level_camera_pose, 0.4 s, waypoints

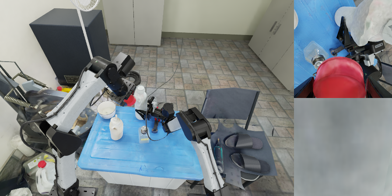R -29 700 597, -91 -6 41, 41 0 91, 73. L -78 498 471, 22 92 33, 52 -40 76, 55. Camera 791, 1 72 69, 100 -2 0
R493675399409494541541500591073 L480625368522592533552460576055

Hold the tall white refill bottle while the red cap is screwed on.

R491675396409497540540487591033 L480624368522591534552460575014
